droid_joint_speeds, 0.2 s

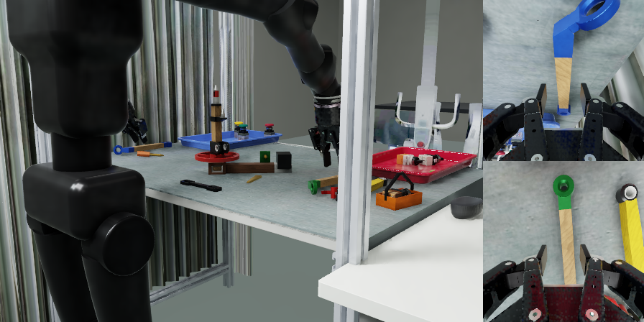R joints -71 -30 109 -51 -30 19 38, 515 -306 53, 22 1 -98, -15 -99 -4, 46. L joints -72 45 -139 -51 -139 6 4, 466 497 46, 52 7 -85, -13 99 0, 44. Camera -503 -952 289, 71 68 -19, 69 -72 -1

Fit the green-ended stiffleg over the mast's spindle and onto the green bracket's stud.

[0.01, -0.01, 0.06, 0.00, 0.11, -0.09, -0.10, 0.47, 0.00, 0.00, 0.00, 0.00, 0.00, 0.00, 0.00, 0.50]
